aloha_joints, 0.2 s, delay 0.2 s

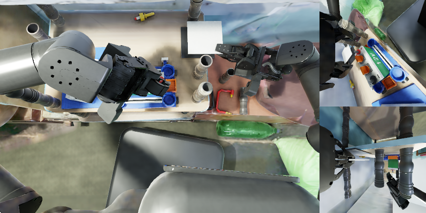R joints -43 -35 56 -44 76 -61 -53, 494 -142 39, 27 96 0, 0 0 100, 5. L joints -86 56 -91 -130 -48 -44 -49, 353 70 140, 31 -38 -87, 65 76 -10, 79. Camera 168 55 730, 16 1 -99, 5 -100 0
[-1.498, 0.982, -1.591, -2.267, -0.834, -0.765, -0.856, 0.76, -0.755, -0.618, 0.976, -0.772, 1.333, -1.071, -0.920, 0.05]

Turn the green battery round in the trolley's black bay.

[-1.500, 1.086, -1.534, -2.349, -1.198, -0.964, -0.456, 0.77, -0.755, -0.618, 0.976, -0.772, 1.333, -1.071, -0.920, 0.00]
